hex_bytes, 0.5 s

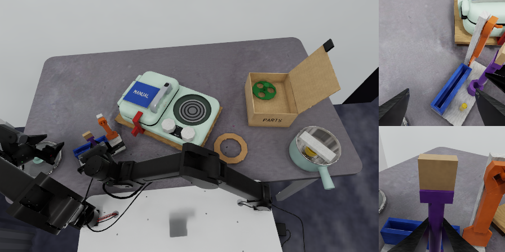R -352 738 350, -59 26 76, 79 0 61, 14. L -463 666 327, 31 61 72, 92 0 -40, 71. Camera 865, -1 87 50, 100 1 0

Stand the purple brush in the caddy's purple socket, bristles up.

710809862800800800FF88008008008008008002DD
